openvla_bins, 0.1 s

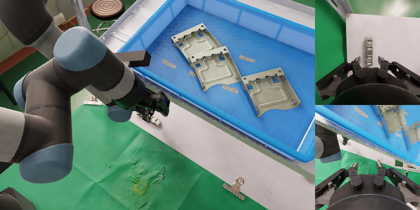R -12 15 670, 44 39 81, 88 2 -48, 59. L -20 40 1104, -8 55 83, 55 -67 49, 60. Camera 846, 0 -59 -80

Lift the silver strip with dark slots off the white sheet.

129 128 128 128 128 128 177 130 130 129 127 130 127 180
